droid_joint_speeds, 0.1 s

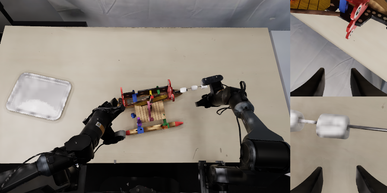R joints -4 94 -46 11 33 -28, 310 -291 71, 27 6 -96, 29 -96 2, 41. L joints -64 63 -39 57 44 58, 240 108 223, 78 -23 -59, -17 82 -54, 29. Camera 7 2 933, 34 -2 -94, 0 -100 2

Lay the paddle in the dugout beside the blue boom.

[-0.28, 0.29, -0.36, -0.23, 0.41, -0.27, 0.53, -0.11, -0.05, 0.08, 0.25, 0.01, 0.12, 0.71]
